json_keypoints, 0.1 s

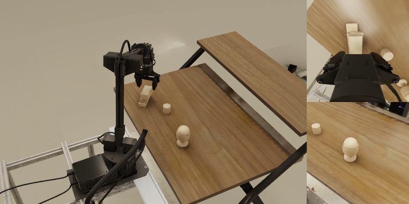R 214 259 87, 0 -1 -100, 73 -68 0, 49. Camera -220 -685 869, 34 69 -64, 90 -44 0
{"arm": {"points": [214.8, 260.0, 207.4, 189.0, 282.9, 87.4, 239.5, 235.9, 87.4]}}

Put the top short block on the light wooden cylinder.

{"arm": {"points": [214.3, 264.9, 208.3, 187.7, 287.5, 88.3, 239.6, 240.8, 88.3]}}
